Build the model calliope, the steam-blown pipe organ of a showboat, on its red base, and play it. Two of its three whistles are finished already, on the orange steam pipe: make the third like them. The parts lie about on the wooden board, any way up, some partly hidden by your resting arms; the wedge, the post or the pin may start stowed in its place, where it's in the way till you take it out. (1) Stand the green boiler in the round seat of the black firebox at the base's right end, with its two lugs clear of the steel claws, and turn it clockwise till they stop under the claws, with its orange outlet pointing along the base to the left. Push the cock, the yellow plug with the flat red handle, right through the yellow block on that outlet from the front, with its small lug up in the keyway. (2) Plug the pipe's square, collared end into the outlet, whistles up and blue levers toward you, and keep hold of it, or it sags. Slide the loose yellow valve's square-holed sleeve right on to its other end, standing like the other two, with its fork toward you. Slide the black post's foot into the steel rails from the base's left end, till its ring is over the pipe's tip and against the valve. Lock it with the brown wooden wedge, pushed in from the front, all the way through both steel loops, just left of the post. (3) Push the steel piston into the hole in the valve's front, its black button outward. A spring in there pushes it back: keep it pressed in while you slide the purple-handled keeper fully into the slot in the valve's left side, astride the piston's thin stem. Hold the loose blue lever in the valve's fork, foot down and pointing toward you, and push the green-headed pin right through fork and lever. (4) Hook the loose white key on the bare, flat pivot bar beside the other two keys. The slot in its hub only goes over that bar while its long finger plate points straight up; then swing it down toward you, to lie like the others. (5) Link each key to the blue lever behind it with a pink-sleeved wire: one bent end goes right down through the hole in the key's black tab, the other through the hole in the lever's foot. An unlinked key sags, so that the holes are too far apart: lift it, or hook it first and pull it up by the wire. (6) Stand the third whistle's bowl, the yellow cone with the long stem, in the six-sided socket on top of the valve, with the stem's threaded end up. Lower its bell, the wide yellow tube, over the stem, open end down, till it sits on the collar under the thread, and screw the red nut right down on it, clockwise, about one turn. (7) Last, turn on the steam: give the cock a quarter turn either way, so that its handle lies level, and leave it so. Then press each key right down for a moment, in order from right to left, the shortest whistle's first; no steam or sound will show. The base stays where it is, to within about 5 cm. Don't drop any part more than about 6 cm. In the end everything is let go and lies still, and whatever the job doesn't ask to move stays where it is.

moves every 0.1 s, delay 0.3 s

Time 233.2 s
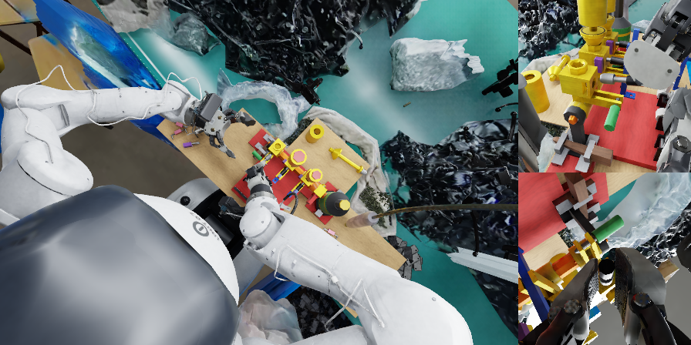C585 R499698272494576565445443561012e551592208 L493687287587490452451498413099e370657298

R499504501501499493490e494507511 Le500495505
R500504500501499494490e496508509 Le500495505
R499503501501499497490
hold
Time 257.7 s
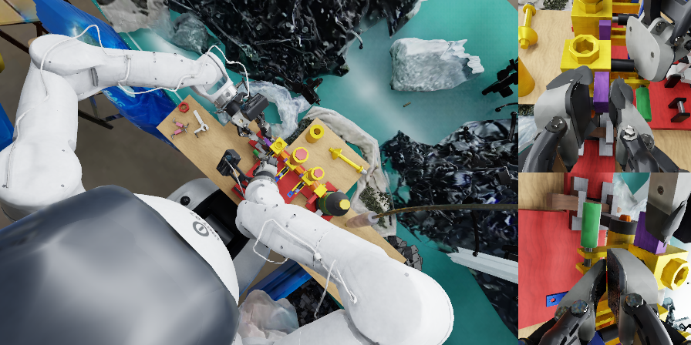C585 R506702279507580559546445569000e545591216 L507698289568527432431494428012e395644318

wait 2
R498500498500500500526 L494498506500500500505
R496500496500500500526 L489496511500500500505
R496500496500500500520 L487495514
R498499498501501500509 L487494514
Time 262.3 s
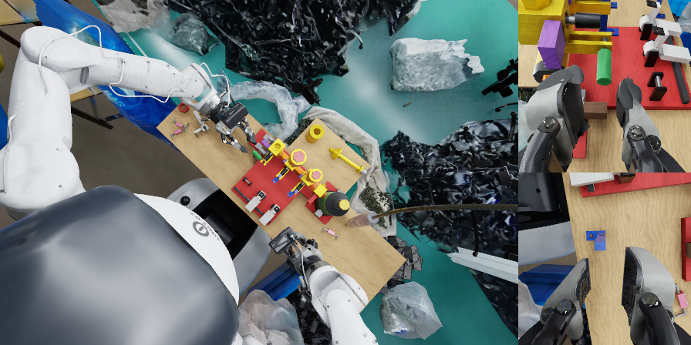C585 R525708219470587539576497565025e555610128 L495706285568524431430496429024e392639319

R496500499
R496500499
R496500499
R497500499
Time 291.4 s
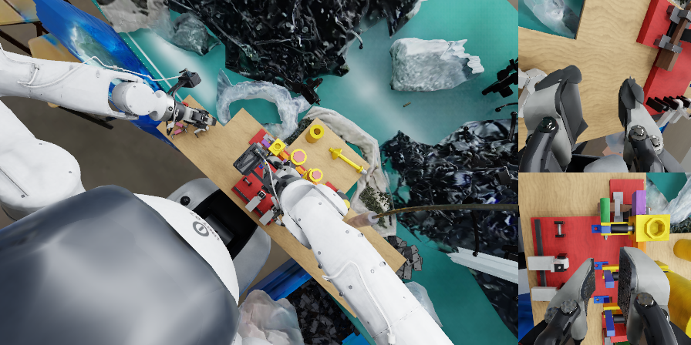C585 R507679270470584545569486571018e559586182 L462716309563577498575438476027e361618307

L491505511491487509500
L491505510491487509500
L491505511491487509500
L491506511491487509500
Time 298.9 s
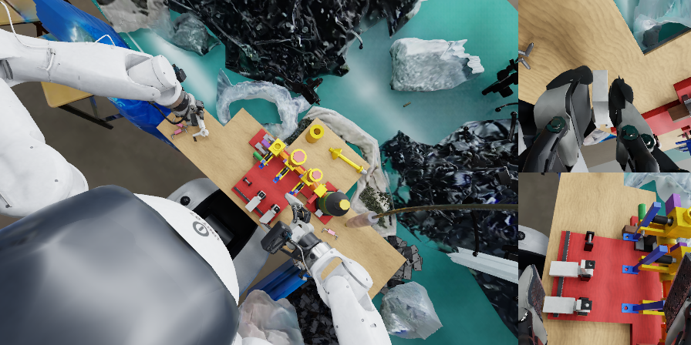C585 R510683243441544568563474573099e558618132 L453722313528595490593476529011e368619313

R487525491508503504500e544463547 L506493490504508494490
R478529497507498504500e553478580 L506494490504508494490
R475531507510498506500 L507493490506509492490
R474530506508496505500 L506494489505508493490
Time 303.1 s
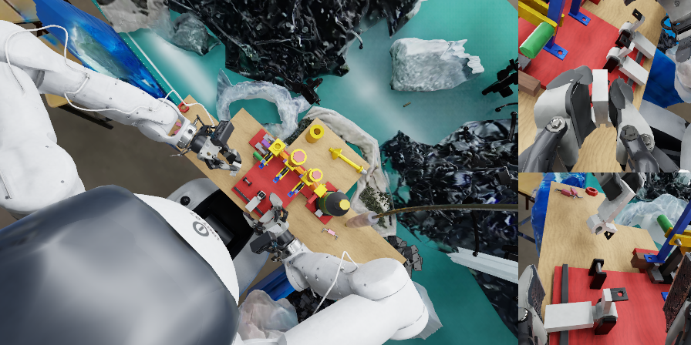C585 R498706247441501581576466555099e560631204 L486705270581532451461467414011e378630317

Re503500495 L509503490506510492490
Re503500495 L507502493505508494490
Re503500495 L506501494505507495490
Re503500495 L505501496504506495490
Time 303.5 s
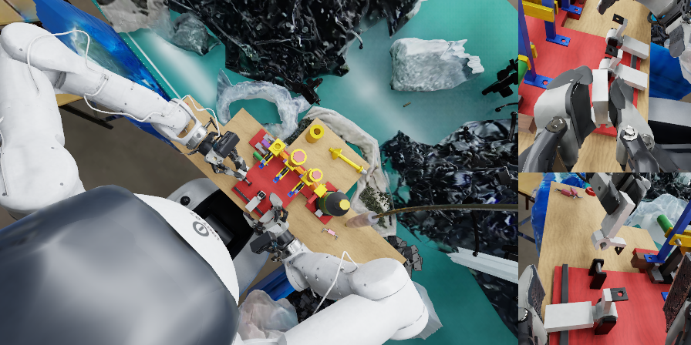C585 R498706247441501581576466555099e560631204 L489706265576526440442483420011e385635319

Re503500495 L505501496503505495490
Re503500495 L504501497503504496490
Re503500495 L504501497503504497490
Re503500495 L504501497503504496490
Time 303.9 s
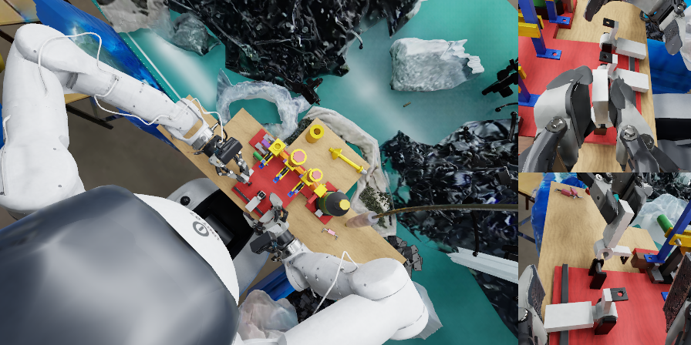C585 R498706247441501581576466555099e560631204 L491706262571524434434492425011e390637319

Re503500495 L503500498502503497490
Re503500495
Re503500495
Re503500495
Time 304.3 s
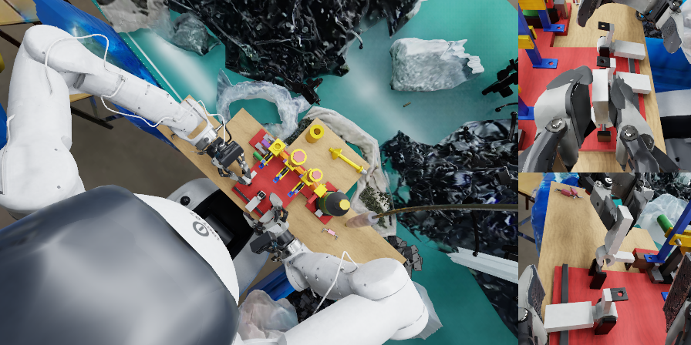C585 R498706247441501581576466555099e560631204 L492707261569523431430498429011e392638320

Re503500495
Re503500495
Re503500495
Re503500495
L499503499501500501490
L498506499503500502490
L499505498
L499503499
L499503499
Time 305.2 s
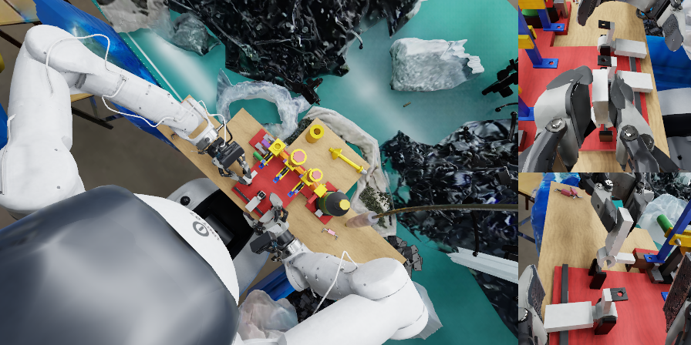C585 R498706247442501581576466555099e560631204 L493708261568525431429499429011e393638320

L499504499
L498504499
L498504499
L499505499
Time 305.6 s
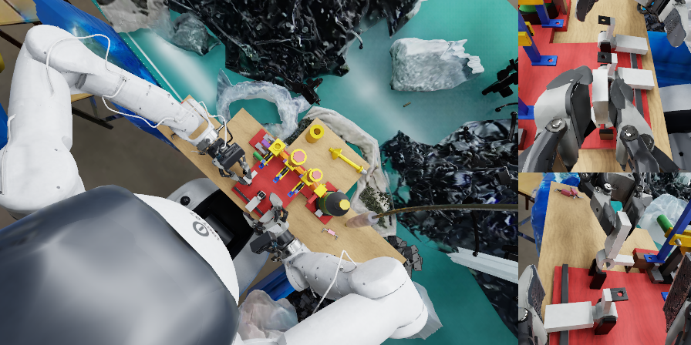C585 R498706247441501581576466555099e560631205 L493709261568526432429500429011e393638320

L499505499
L498505499
L498505500
L498505500
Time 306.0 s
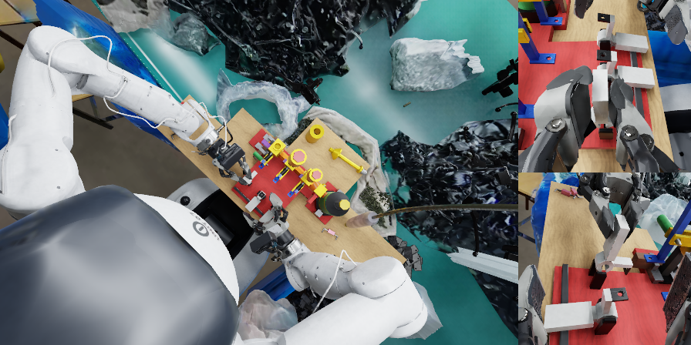C585 R498706247441501581576466555099e560631205 L493710261568526432429500429011e393639320

L498505499
L498505499
L498505499
L498505499
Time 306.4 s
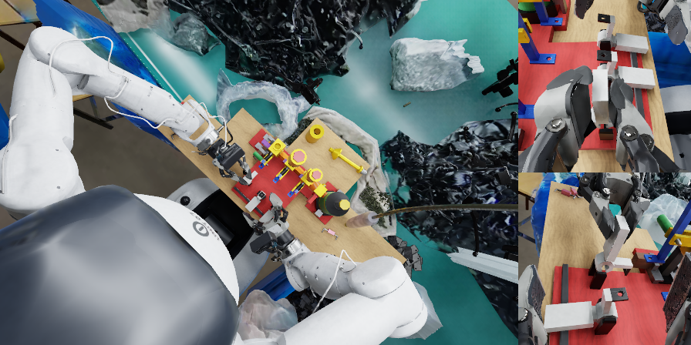C585 R498706247441501581576466555099e560631205 L493710261568525431429500429011e394639320

L498505499
L498505499
L498505499
L498505499
L498505499
L498505499
L498505499
L498505499
L498503499
L498501499
L498499500
L498497500
L499496500
L499495500499499500490
L499497500
hold
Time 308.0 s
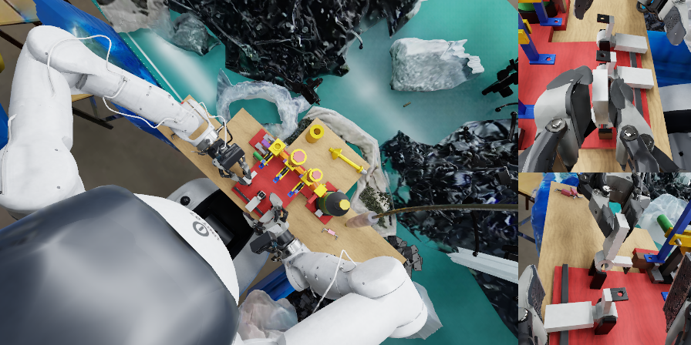C585 R498706247441501581576466555099e560631205 L492709260568526432429500429011e393639320

hold
hold
L499500499
hold
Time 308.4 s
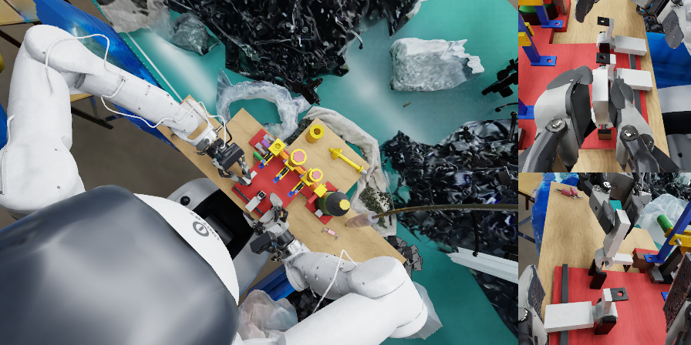C585 R498706247441501581576466555099e560631205 L492708261568526432430499429011e392638320

L499502499
L499503499
L499503500
L500503500
L500504499
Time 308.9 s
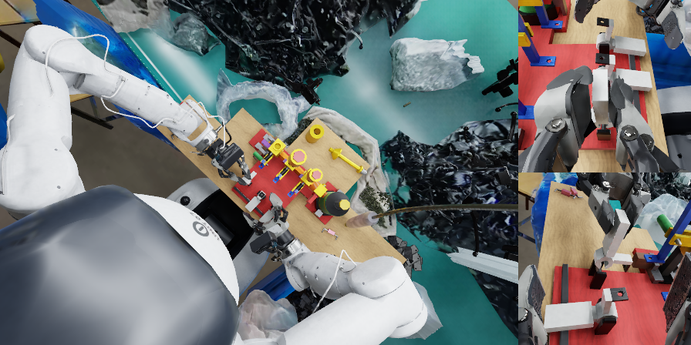C585 R498706247441501581576466555099e560631205 L492708260569526432430499429011e392638320

L499504499
L499504499
L499504499
L499504499
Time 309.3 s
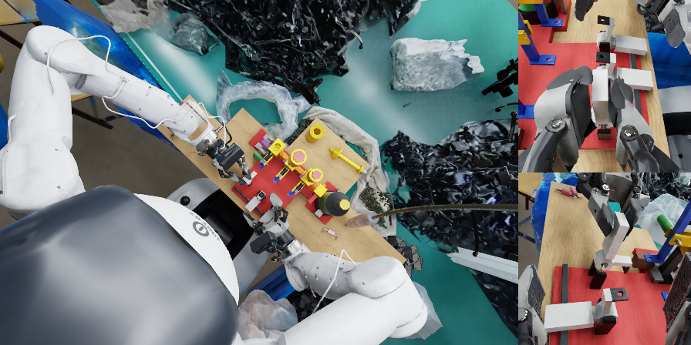C585 R498706247441501581576466555099e560631205 L492709260569525432430499429011e393639320

L499504500
L499503500
L499502499
L499502499
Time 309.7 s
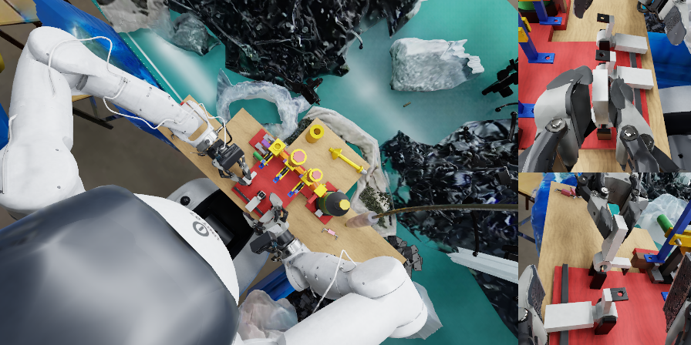C585 R498706247441501581576466555099e560631205 L492710260569525432430499429011e393639320

L499502499
L498502499
L498502499
L499502500
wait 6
L499502499
L499503499
L499502500
hold
hold
hold
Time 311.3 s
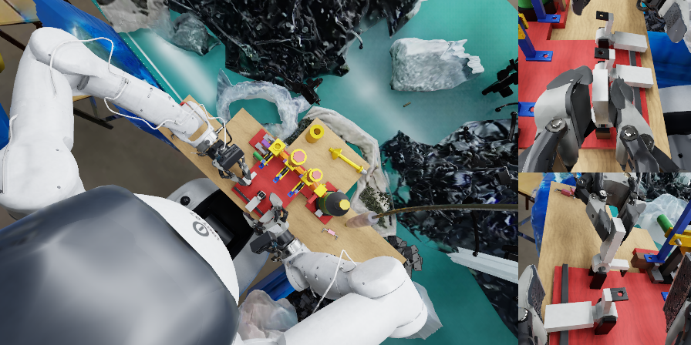C585 R498706247441501581576466555099e560631205 L492711260569525432430499429011e394640319

L500503500
L500505500
L500506500
L500505500
L500505500
L500505500
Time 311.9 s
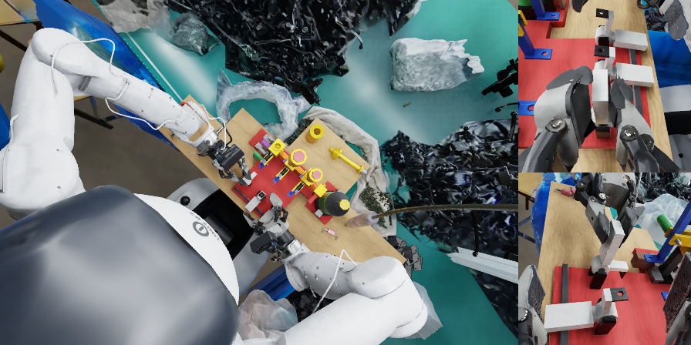C585 R498706247441501581576466555099e560631205 L492712260569525432430499429011e394640319

L500504500
hold
hold
hold
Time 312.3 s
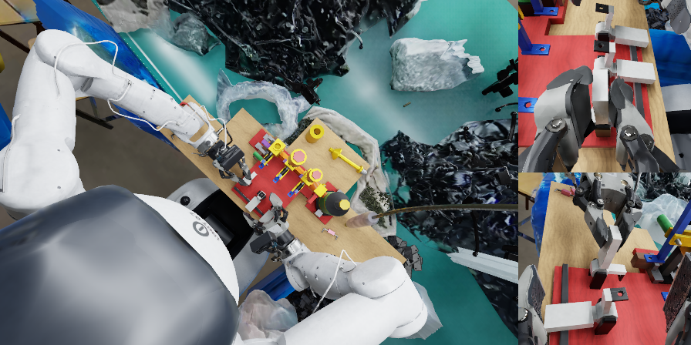C585 R498706247441501581576466555099e560631205 L492713260569526432430499429011e395641319

hold
L498500498506499494490
L495500496512499489490
L494501494513499487490
L494501494513500487490
L495502495513500488490
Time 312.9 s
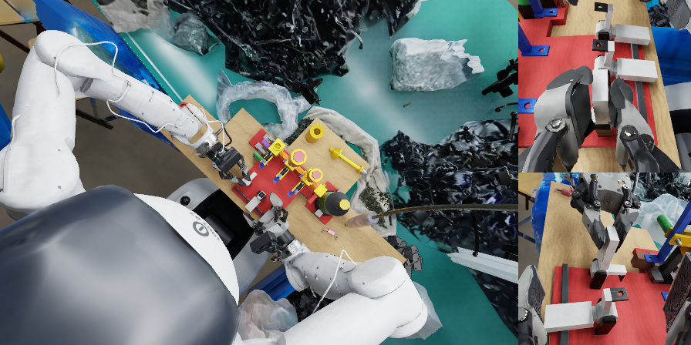C585 R498706247441501581576466555099e560631205 L492714259570526434430508429011e394641319

L495502495513499488490
L495503495513499487490
L495503495513499487490
L496504496513500488490
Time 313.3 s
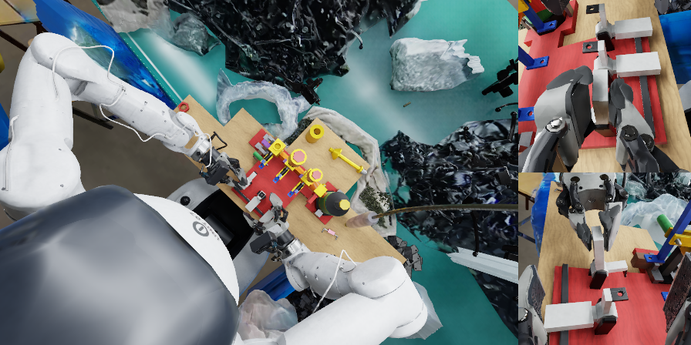C585 R498706247441501581576466555099e560631205 L489715257575524438434535433011e391642318

L496504496513500488490
L496504497512499488490e495509494
L497504497511499489490e495509494
L499503499507499492490
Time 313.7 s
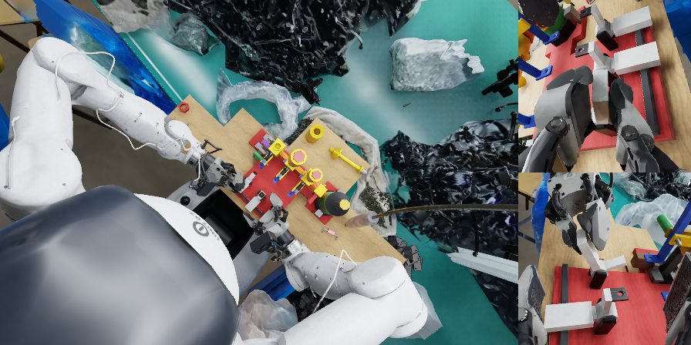C585 R498706247441501581576466555099e560631205 L487716255579522443443559443011e390644317

L499503499508500492490
L499504499510500490490
L499503499508499492490
L500501500503499496490
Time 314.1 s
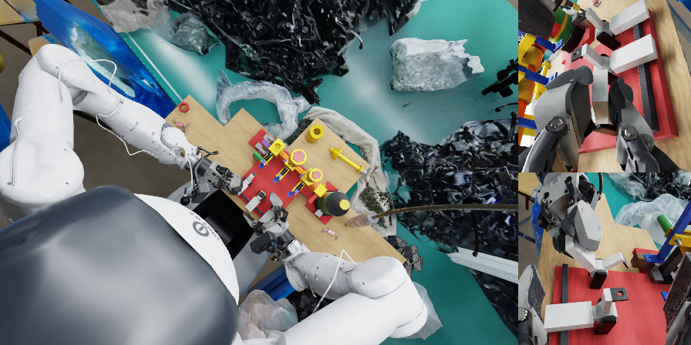C585 R498706247441501581576466555099e560631205 L486718253582518446453574453011e389647315

hold
hold
hold
hold
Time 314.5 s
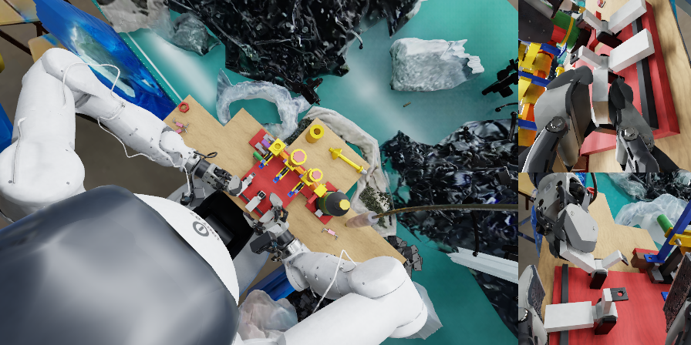C585 R498706247441501581576466555099e560631205 L485719253584515448459582459011e389649314

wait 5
L501500500500500500514
L500500500500500500514
L500500499500500500512
hold
hold
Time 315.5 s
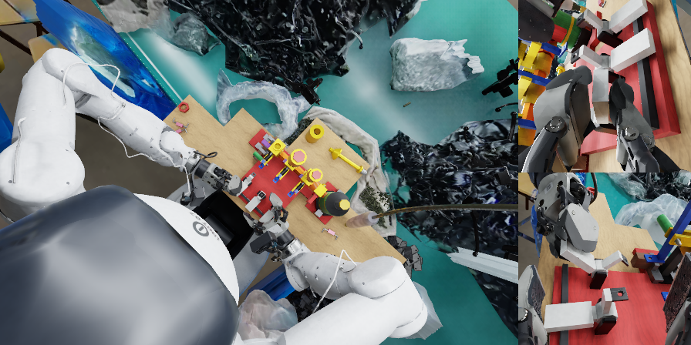C585 R498706247441501581576466555099e560631205 L485719253584515448460582459017e389649314

hold
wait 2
R502498501498502499460 L493499503
R504495502495503499460 L487498507
R507490503492504499460 L484498511
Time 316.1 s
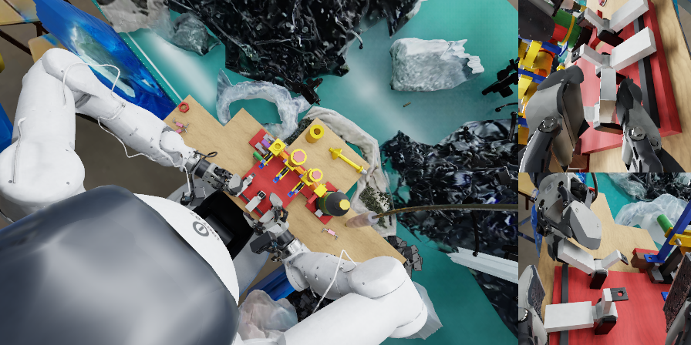C585 R498706247441501581576466555099e560630205 L485719253584515448460582459024e389649314

R510487503489505498460e511468483 L484497511
R513483504486506498466e510455479 L491495513
R517477506485508498480 L498494514
R519476504484507496494 L501486518
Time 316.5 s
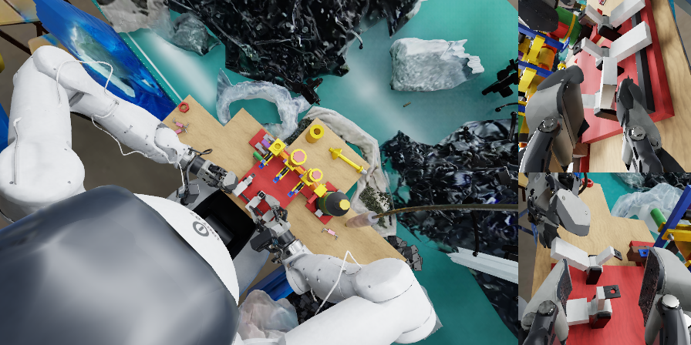C585 R500704248445510583578470555049e560624204 L480718256584515448460582459024e386646314

R520476501483505496500 L500479523
R521478498484503496500 L495471519
R521480497486501495500 L491466512
R517485497489500495500 L492470506
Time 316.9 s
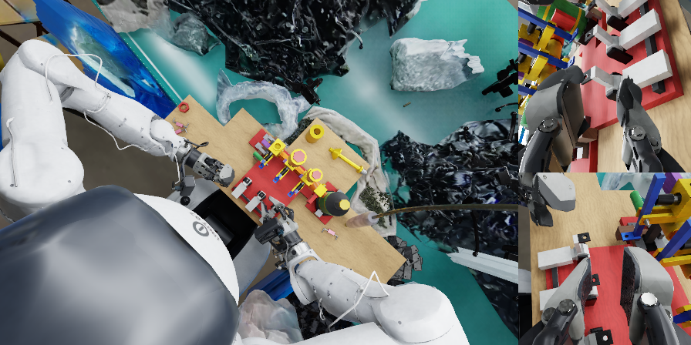C585 R507697249454531583582480553023e561603199 L479715262584515447459581459024e382641315

R520486494490498495500e478460487 L490471503
R524487489488497495500e475460485 L486468501
R524488491491497494500 L487472501
R525492487493494493500 L488477502
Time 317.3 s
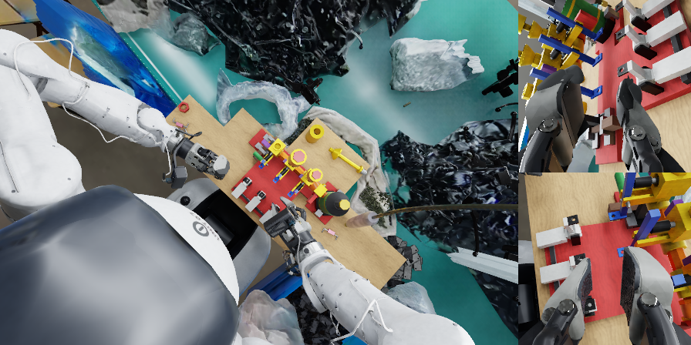C585 R514691248457550575582487556023e552582197 L475703266584515448459582459024e374632314

R529496481492492493500 L488479504
R529497483493493493500 L490481505
R527502481496492492500e498494491 L493486506
R527506477497491492500e505499489 L494490506
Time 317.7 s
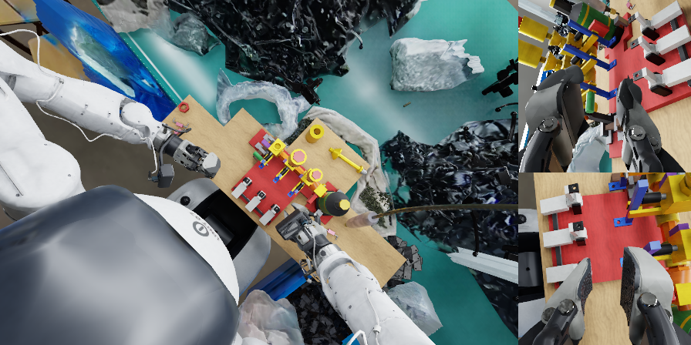C585 R523688242455563564577490563023e544570193 L470693266584515448459582459024e366624310

R528508476497492492500 L495492507
R526511477498492492500 L497495504
R525515476499493491500 L499498502
R524517474498493491500e511507492
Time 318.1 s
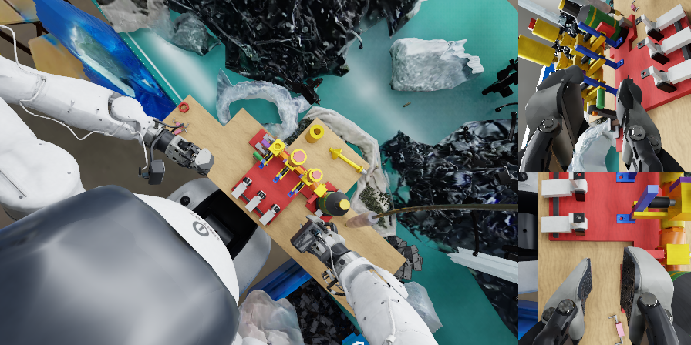C585 R533689233455571554567487573023e542568191 L467688268584515448459582459024e361619307

R522519474498495490500e512507491
R522520478499496489500
R519522476498496490500
R518525478497498489500
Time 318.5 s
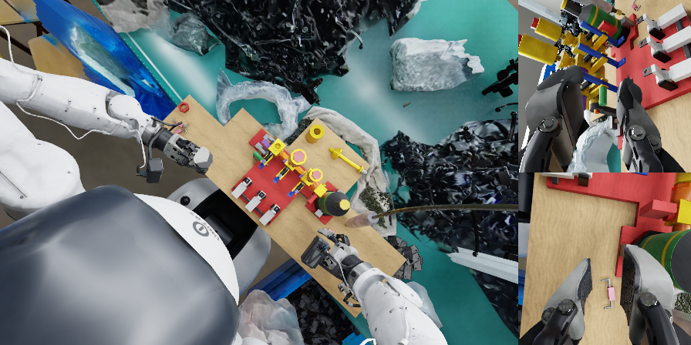C585 R543695224459578547556480581023e545570191 L466687269584515448460582459024e360618306

R518528479496500487500
R512524482496500489500e509510499
R510526483494502488500e508510502
R511529487493504486500
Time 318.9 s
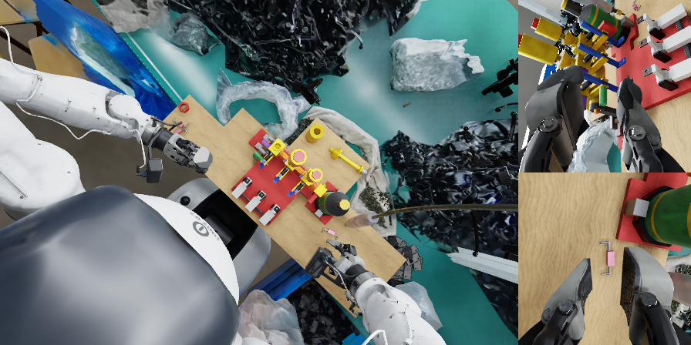C585 R552704215472585544548473583023e548574191 L466687269584515448460582459024e360618306

R506529491491504486500
R504527495490505486500
R500523502490505487500
R498520506489505488500e497513522
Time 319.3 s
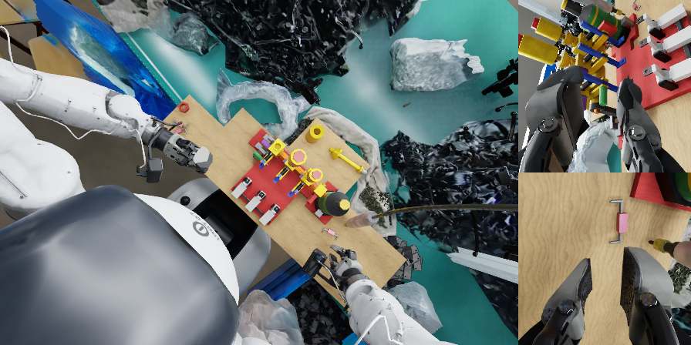C585 R558715209492593537546471584023e551578194 L466687269584515448460582459024e360618306

R497517512488504488500e494512523
R496513515489504489500
R495508513493502494500
R497505512495501496500
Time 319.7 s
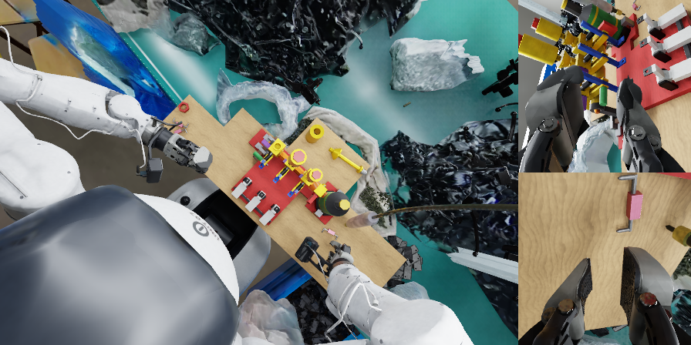C585 R561724210515597521547474584023e550584203 L466687269584515448460582459024e360618306

R500503511495501495500
R499502513496500496500
R499502510496500497500
R499501506
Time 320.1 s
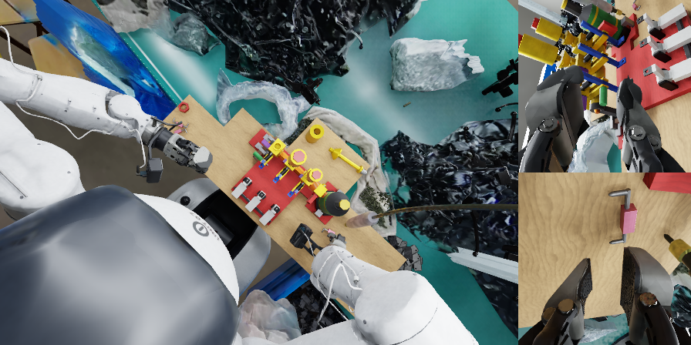C585 R561726214526596510548478585023e547587210 L466687269584515448460582459024e360618306

R499501505499500499500
R500500505498501498500
R500500507498501498500
R499500508498500498500
